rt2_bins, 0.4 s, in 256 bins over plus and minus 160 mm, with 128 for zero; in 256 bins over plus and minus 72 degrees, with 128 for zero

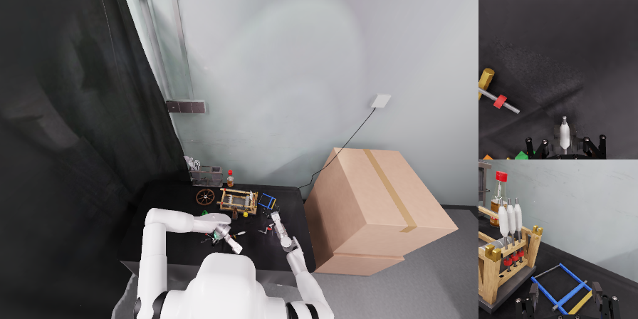R 587 -223 86, 94 31 -12, 33 -90 30, 71. L 368 108 25, 8 15 -98, -88 48 0, 12. Camera -54 -29 1213, 69 3 -73, 7 -100 3

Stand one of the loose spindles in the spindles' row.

0 128 128 128 128 128 128 0 128 128 150 128 128 128 255
